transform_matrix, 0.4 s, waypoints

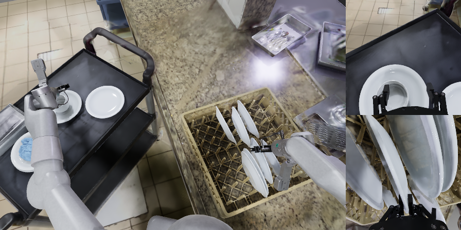R 471 -211 195, 29 21 -93, -34 94 10, 8. L 582 725 189, 59 44 -68, 60 -80 1, 69. Camera 92 61 1041, 48 10 -87, 21 -98 0
right matrix: -0.894 -0.340 0.291 0.471 -0.289 0.935 0.205 -0.211 -0.342 0.100 -0.934 0.195; gripper: 0.008
left matrix: 0.537 0.602 0.591 0.582 0.411 -0.799 0.439 0.725 0.736 0.007 -0.676 0.189; gripper: 0.069

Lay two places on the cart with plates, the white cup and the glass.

right matrix: -0.904 -0.335 0.265 0.478 -0.290 0.937 0.195 -0.203 -0.314 0.100 -0.944 0.192; gripper: 0.001
left matrix: 0.536 0.602 0.592 0.582 0.411 -0.799 0.440 0.725 0.737 0.007 -0.675 0.189; gripper: 0.070
